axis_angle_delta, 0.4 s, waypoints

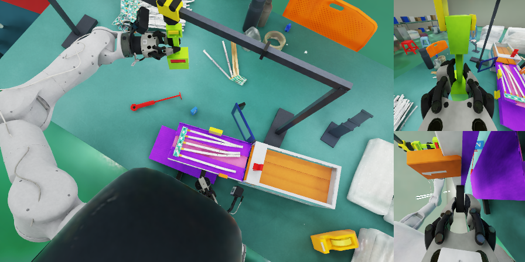R 229 -8 115, 57 82 -1, -1 -1 -100, 19. L 550 283 323, 53 -85 0, -85 -53 0, 15. Camera 198 -7 982, 20 12 -97, 52 -85 0

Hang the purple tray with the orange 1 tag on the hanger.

right position: -0.3 2.0 1.2; rotation: -0.03 -0.19 -0.98 0.5; gripper: 0.0
left position: 0.1 -4.9 0.0; rotation: 0.06 0.00 -1.00 5.4; gripper: 0.0
